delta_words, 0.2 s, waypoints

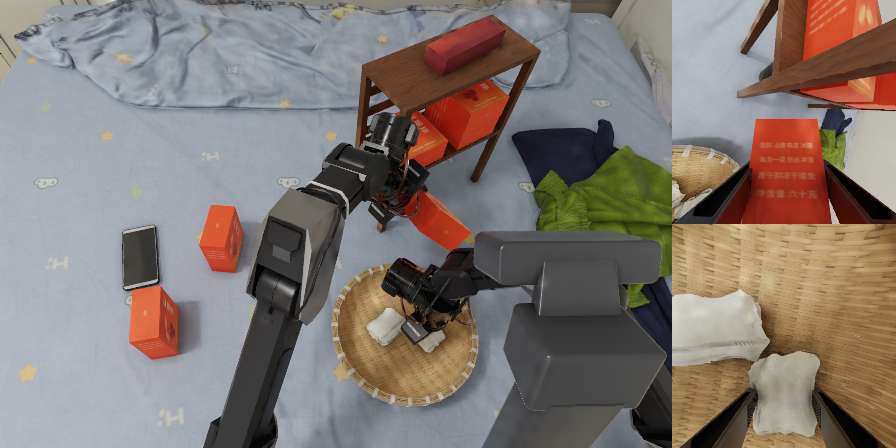R 199 844 286, 5 100 3, 79 -6 61, 42. L 159 654 468, 53 78 34, 61 -63 49, 49. Camera 876, 2 85 53, 100 -2 0

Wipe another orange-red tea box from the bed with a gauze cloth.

R right 1 down 3 near 1 tipaway 0 close 42 L close 42
